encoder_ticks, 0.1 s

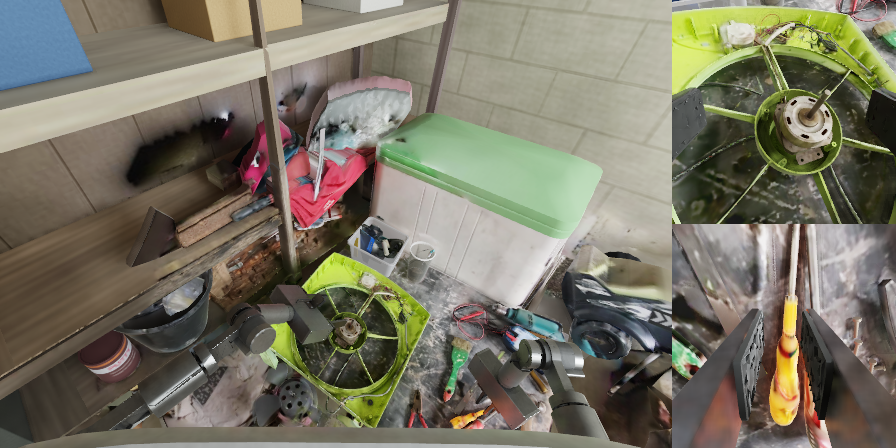R joints 110 -78 -89 -66 10 86 61, 378 -418 51, 0 -2 -100, -92 -39 0, 20. L joints -102 -96 135 -77 -13 40 12, 576 9 213, 46 -62 -64, -80 -60 0, 94. Torso joints 200. Base. Camera 58 2 1023, 74 0 -67, 0 -100 1
3295,1159,1036,1296,2162,3026,2746,20,888,953,3587,1169,1896,2506,2183,94,200,0,0,2048

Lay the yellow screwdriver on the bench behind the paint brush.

3295,1159,1036,1303,2169,3021,2741,20,888,953,3587,1169,1896,2506,2183,94,200,0,0,2048
